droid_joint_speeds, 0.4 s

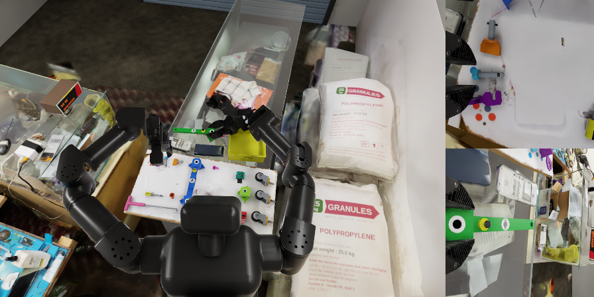R joints -82 -22 84 -52 -51 18 52, 637 12 29, 15 77 -62, 98 -19 0, 40. L joints -95 50 -91 -87 -10 -47 -82, 487 222 54, 12 1 -99, -8 100 0, 27. Camera -159 -7 1091, 55 -3 -84, -2 -100 3

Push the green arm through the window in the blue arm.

[0.00, 0.00, 0.00, 0.01, 0.00, -0.01, 0.00, 1.00, 0.00, 0.00, 0.00, 0.00, 0.00, 0.00, 0.00, 0.73]
